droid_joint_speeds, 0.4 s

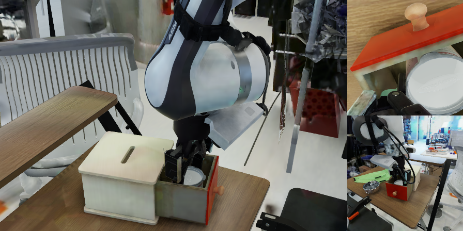R joints 2 32 -16 -127 27 162 -31, 531 -161 71, 8 -1 -100, 12 99 0, 66. Camera 258 426 571, 40 -78 -48, -89 -46 0

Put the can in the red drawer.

[0.03, 0.01, -0.03, 0.01, 0.05, -0.01, -0.03, 0.71]
